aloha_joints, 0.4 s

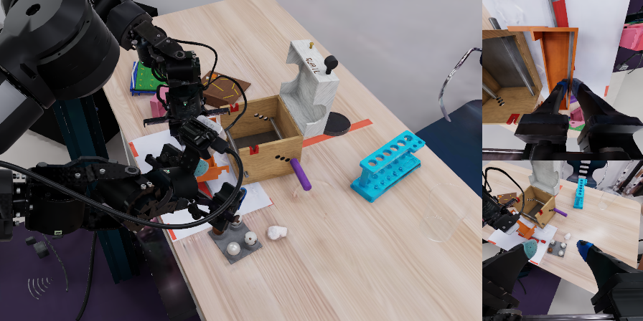R joints -67 23 33 131 29 29 -13, 162 -199 218, 74 34 -58, 41 -91 -1, 69. L joints -33 -22 78 90 -28 -34 76, 188 37 62, 1 -1 -100, -97 23 -2, 6. Camera -18 -644 771, 29 62 -73, 91 -43 0
[-0.571, -0.391, 1.360, 1.576, -0.481, -0.590, 1.323, 0.06, -1.170, 0.409, 0.569, 2.284, 0.499, 0.513, -0.233, 0.73]

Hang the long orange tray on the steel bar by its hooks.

[-0.593, -0.363, 1.349, 1.514, -0.477, -0.621, 1.297, 0.00, -1.170, 0.409, 0.569, 2.284, 0.499, 0.513, -0.233, 0.74]
